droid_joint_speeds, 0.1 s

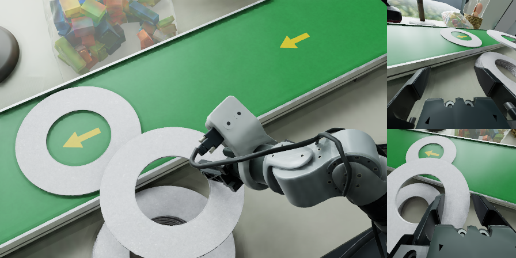R joints -22 -46 0 -30 87 70 -38, 308 -143 100, 71 24 -66, 31 -95 -1, 49. L joints 3 27 11 -10 -26 23 -38, 305 164 51, 80 -53 -28, -50 -85 19, 83. Camera 64 26 673, 44 -25 -86, -49 -87 0

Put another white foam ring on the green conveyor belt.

[-0.25, 0.00, 0.05, 0.59, -0.33, -0.16, 0.13, 0.53, 0.00, 0.00, 0.00, 0.00, 0.00, 0.00, 0.00, 0.00]
